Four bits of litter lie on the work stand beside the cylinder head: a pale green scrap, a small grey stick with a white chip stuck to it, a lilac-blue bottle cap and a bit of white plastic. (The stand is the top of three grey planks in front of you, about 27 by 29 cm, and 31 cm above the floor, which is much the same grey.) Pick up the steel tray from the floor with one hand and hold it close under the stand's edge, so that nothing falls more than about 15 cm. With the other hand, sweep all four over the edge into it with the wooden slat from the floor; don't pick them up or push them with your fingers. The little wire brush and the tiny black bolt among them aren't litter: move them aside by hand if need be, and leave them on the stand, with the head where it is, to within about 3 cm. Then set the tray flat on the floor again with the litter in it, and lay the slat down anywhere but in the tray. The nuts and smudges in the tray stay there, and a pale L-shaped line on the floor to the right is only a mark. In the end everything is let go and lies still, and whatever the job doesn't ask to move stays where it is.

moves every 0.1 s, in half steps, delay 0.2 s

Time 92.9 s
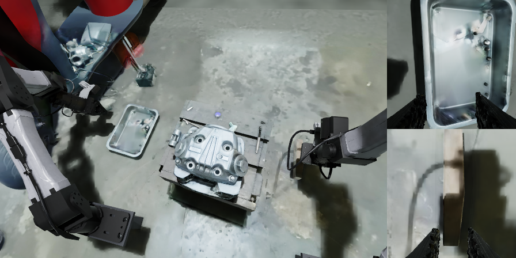C563 R583685308509596528596499473024 L378674367540590516589466470042

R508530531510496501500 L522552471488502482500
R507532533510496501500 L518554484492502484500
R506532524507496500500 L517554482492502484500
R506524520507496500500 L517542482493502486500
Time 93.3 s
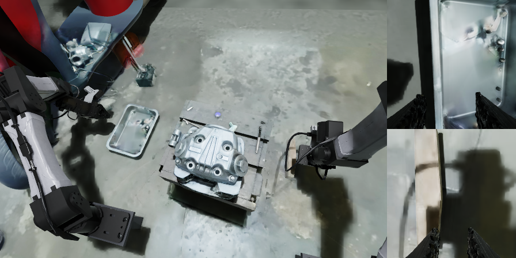C563 R584691309509595529596499473024 L377683366542590513588463471042

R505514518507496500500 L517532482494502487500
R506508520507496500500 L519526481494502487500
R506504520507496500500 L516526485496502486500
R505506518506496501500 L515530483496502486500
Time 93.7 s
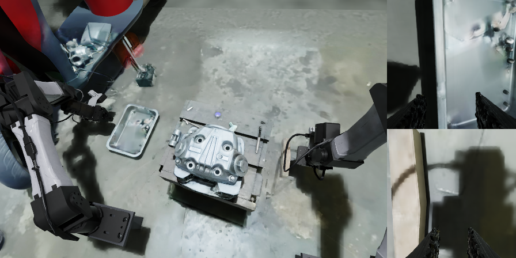C563 R584693309509595529596499473024 L377688366543590512588462471042

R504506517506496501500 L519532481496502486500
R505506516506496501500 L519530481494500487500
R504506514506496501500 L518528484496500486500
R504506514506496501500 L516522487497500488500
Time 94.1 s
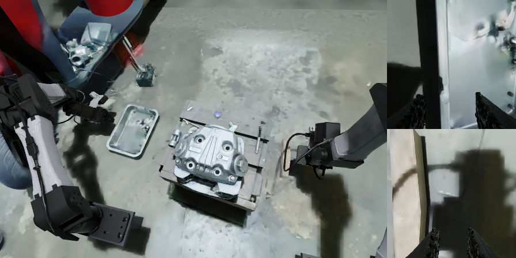C563 R584693309509595530596499473024 L378692365543590511588462471042

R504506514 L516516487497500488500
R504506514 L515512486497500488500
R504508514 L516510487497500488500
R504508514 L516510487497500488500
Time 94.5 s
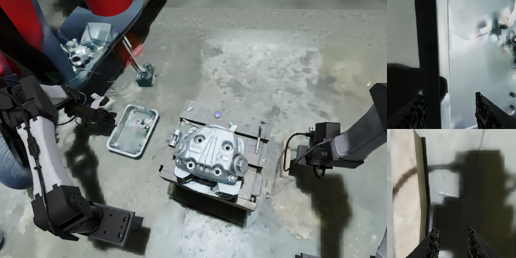C563 R584693309509595530596499473024 L377693366543590511587462471042

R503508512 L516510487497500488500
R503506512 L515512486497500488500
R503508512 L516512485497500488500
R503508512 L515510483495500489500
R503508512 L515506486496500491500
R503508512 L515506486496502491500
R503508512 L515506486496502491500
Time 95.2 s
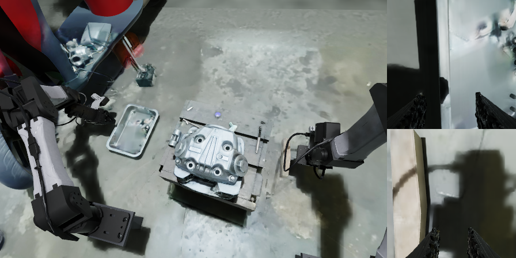C563 R584693309509595530596499473024 L378693366544589512587461471042

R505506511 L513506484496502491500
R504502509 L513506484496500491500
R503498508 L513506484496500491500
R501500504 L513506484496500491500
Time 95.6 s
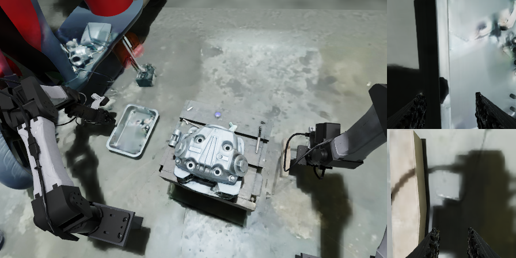C563 R584694310508595531597500474024 L378693366544589512587461470042

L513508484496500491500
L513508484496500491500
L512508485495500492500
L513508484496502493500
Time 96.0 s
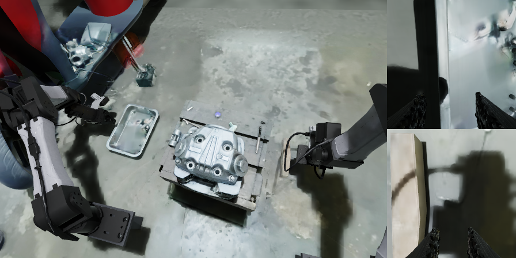C563 R584694311508594532597500474024 L378693366545588512587460471042

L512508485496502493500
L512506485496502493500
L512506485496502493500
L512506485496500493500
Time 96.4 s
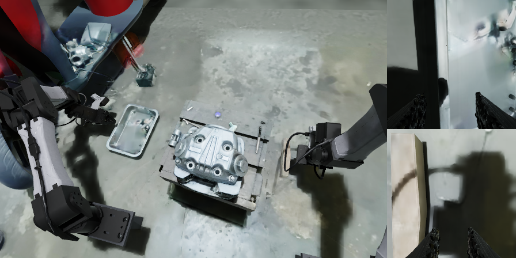C563 R584694311508594532597501475024 L378694366545588512587460470042

L512506485496500493500
L512506485496500493500
R494500502500500500538 L512506485496500493500
R488500503500502500538 L512506485496500493500
R486502504502502499521 L510506486494500494500
R483502506 L510506486494500494500
R478502507 L508506487495502496500
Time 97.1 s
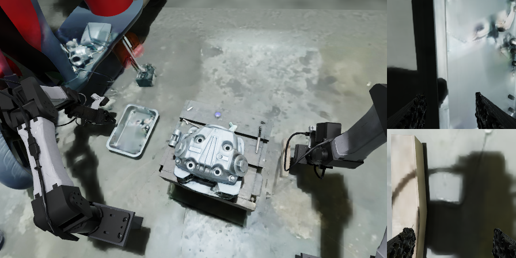C563 R584694311508594532597501475061 L378694366546588512586459470042

R478502507502502499500 L506502491
R480500506504504499500 L503498493
R482502505503506498500 L503498493
R483502504503506498500 L503498493
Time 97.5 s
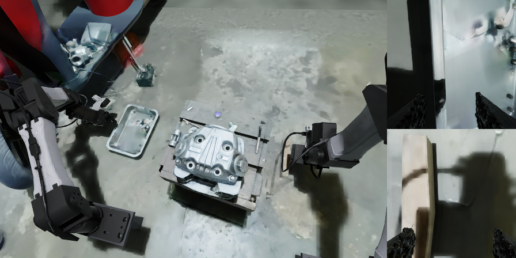C563 R582695312507594533597501476062 L379695365547588511586458471042

R482502502502506496500 L503498493
R484502501502506496500 L503498493
R487502502502506496500 L503498493
R488502500501506494500 L503504493
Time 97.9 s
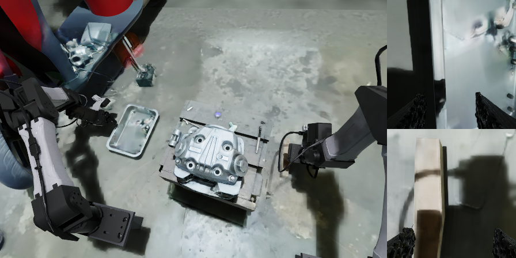C563 R579695313506593535597503476062 L379695365547588511586458470042

R487504499501506494500 L503510493
R490502499501506494500 L501512494
R488504500503508493500 L499514498
R489506502503508493500 L497512502
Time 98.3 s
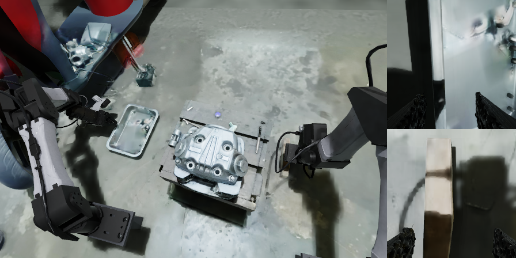C563 R576696314506593536597503476062 L380696364548587510585457471042

R491506501503508493500 L494508506
R492508503503506493500 L496510505500498500500
R496508505503508493500 L497512507
R497508507503508493500 L497510507
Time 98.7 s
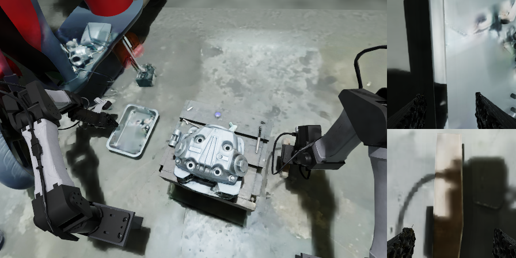C563 R573697313506593537597503476062 L379698363548587510585457471042

R497510507503506493500 L498512508
R498512504503506493500 L500510507
R499510503503506493500 L501508509
R501512502501506494500 L504510509
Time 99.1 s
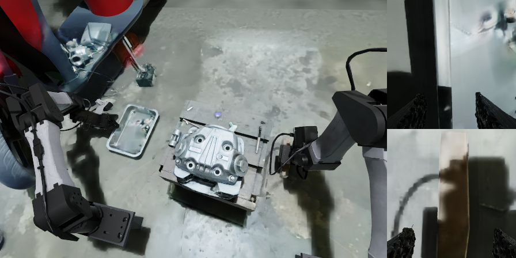C563 R572699314507593537597503475062 L380701363548587510585456471042

R502512503501506494500 L503510512
R503512505501506494500 L504510514
R504512502501506494500 L507510514
R503514501501506494500 L506510517
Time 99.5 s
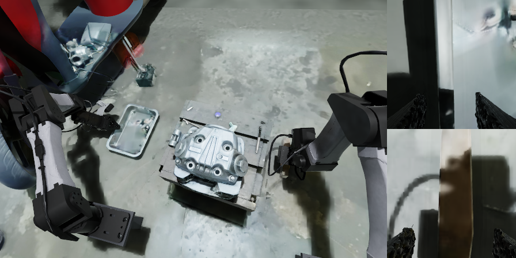C563 R572702314507593537597503475062 L380703362549587509585456471042

R503512501501506494500 L506510517
R503512501501504494500 L506510520
R503512501503504493500 L507512522
R502512503503504493500 L506510524505498504500
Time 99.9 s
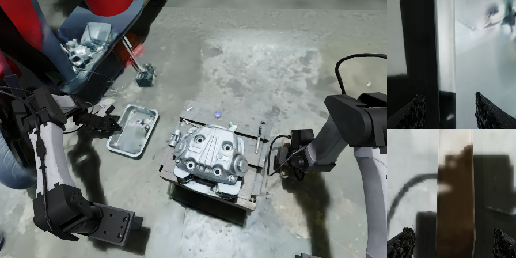C563 R572704314507593537597503475062 L381705361549587509585455472042

R502514503501504494500 L510512527505498504500
R502514503501504494500 L510512527505498504500
R502512503501504494500 L510512527505498504500
R502506499501504494500 L509512525505498504500
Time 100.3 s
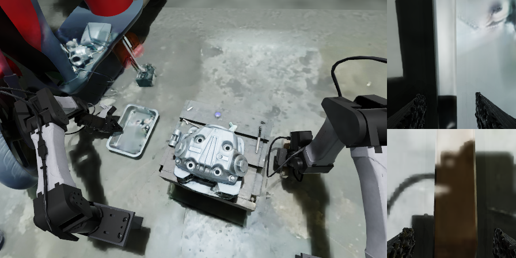C563 R572707314507593537597503475062 L381707361549587508585455472042

R502502499501504494500 L509512525505498504500
R503498501501504494500 L509510528505498504500
R503498501501504494500 L509514528505498504500
R502498499501504494500 L513518523
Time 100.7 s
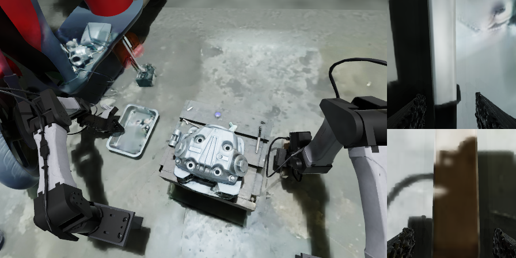C563 R572708314507592538597503475062 L383709362549587508585455472042

R502498499501504494500 L514522517
R500500500500500500500 L500500500500500500500
L500500500
hold
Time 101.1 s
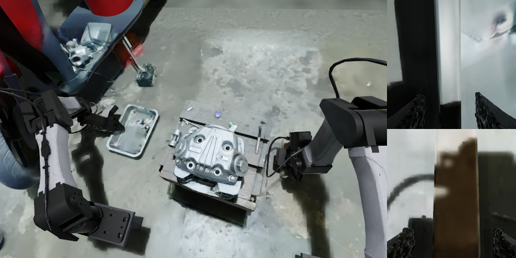C563 R572708315507592538597503475062 L383709364549586510585455472042

L506502501
L506502501
L506502501
R499500498500500500460 L506502501500500500460
R499500498500500500460 L506502501500502500460
R499500498500500500460 L504502499500500500481
